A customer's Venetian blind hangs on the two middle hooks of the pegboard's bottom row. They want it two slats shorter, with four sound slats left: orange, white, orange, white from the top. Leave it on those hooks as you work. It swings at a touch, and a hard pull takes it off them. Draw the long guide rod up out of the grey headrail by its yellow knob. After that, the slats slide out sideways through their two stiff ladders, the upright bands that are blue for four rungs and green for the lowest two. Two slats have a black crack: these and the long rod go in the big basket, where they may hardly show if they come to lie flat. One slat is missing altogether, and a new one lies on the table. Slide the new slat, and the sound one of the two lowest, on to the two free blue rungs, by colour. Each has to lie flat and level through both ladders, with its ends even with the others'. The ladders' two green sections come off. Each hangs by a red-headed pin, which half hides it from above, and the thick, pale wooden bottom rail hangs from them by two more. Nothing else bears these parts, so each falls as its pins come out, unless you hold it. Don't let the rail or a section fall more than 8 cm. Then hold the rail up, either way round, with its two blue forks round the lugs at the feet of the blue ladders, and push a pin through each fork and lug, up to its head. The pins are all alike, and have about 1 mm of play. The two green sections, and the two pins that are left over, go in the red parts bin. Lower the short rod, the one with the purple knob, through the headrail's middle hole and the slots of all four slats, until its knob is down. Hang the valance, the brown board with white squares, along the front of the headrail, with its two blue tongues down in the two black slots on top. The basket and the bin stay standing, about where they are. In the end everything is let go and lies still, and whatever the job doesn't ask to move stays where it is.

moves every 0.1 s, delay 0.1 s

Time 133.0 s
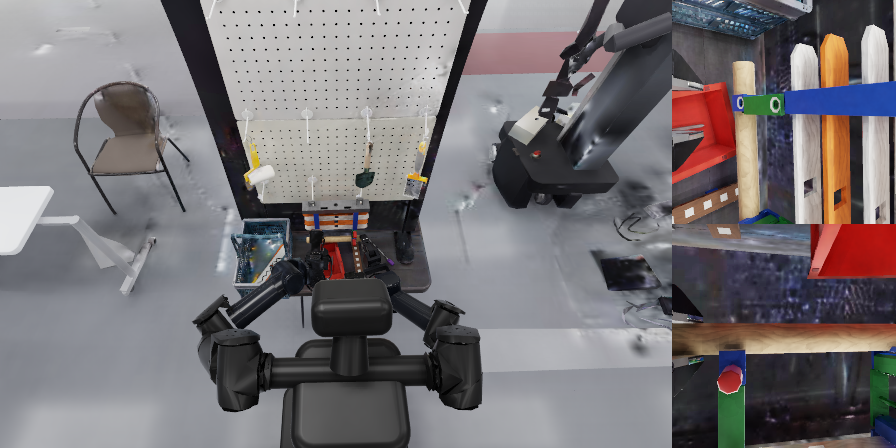C556 R524804443469500595500400500024e572752330 L481792421500566575600500500031e416748326

L498498508
L499496508501499500500
L498495508502499500500
L498496508
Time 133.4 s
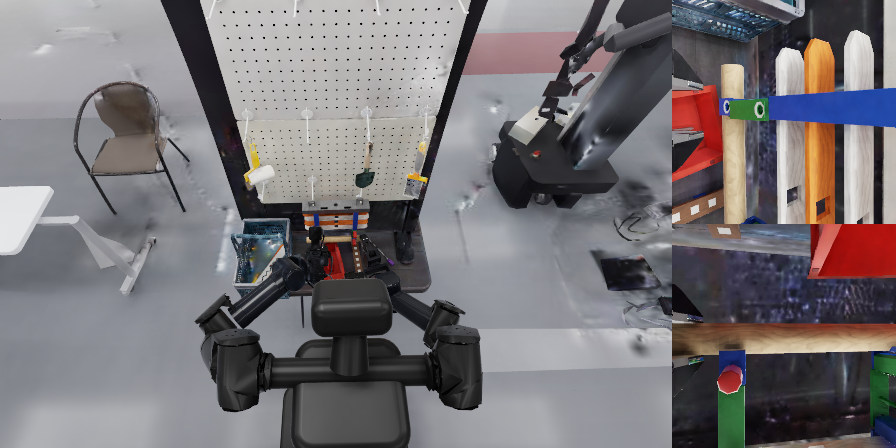C556 R524804443469500595500400500024e572752330 L480792424498565576600501502031e418749327

L498497508501498500500
L498497506
L499498503
hold
